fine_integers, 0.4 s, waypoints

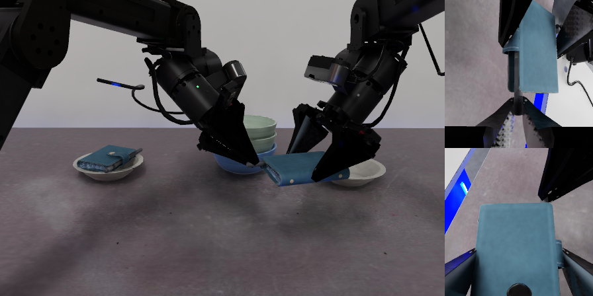R 298 -111 122, -24 61 -75, 95 32 -5, 78. L 305 -35 129, -41 -66 -63, -69 -24 69, 7. Camera -319 -10 353, 95 2 -32, 2 -100 0
29786,-11143,12203,-14679,-20087,-4952,7814,30504,-3528,12937,19634,-11135,-445,717

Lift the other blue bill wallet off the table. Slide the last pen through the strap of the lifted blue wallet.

29812,-11215,12157,-14650,-20115,-4953,6690,30486,-3572,12793,19721,-11039,-483,2160
